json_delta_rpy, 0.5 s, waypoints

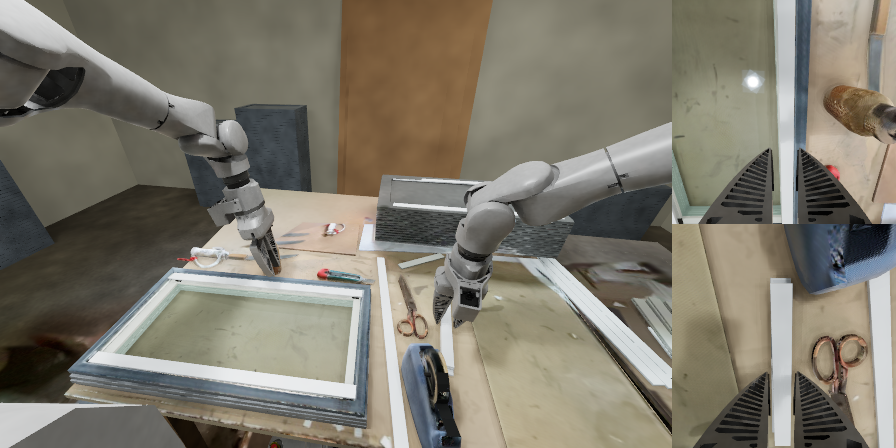R 220 -235 30, 17 -5 -98, 29 96 0, 32. L 327 206 110, -2 -20 -98, 99 -14 1, 32. Base. Camera -234 28 573, 86 1 -51, 1 -100 -1

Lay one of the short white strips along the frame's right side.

{"right": {"position": {"x": -0.1, "y": -0.2, "z": -0.1}, "grip": 0.28}, "left": {"position": {"x": -1.6, "y": 1.4, "z": 12.1}, "rotation": {"roll": 0.1, "pitch": 0.0, "yaw": 0.2}, "grip": 0.28}, "base": {"forward": 0.0, "left": 0.1, "turn_left": 0.0}}
